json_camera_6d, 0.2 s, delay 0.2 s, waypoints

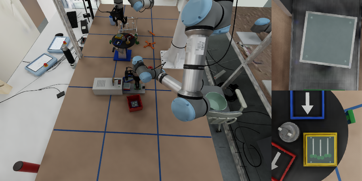R -147 -620 1329, -1 55 83, -95 -28 18, 67. L 10 -39 1221, -1 55 83, -4 -83 55, 56. Camera 1048, 1 -55 -83
{"right": {"position": [-0.147, -0.620, 1.329], "rotation": [-0.327, 0.786, -0.525, -0.945, -0.276, 0.176], "gripper": 0.067}, "left": {"position": [0.010, -0.039, 1.221], "rotation": [-0.999, 0.028, -0.033, -0.042, -0.832, 0.553], "gripper": 0.056}}

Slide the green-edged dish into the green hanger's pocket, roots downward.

{"right": {"position": [-0.147, -0.620, 1.329], "rotation": [-0.326, 0.785, -0.527, -0.945, -0.277, 0.172], "gripper": 0.067}, "left": {"position": [0.010, -0.053, 1.200], "rotation": [-0.999, 0.028, -0.032, -0.041, -0.832, 0.554], "gripper": 0.016}}
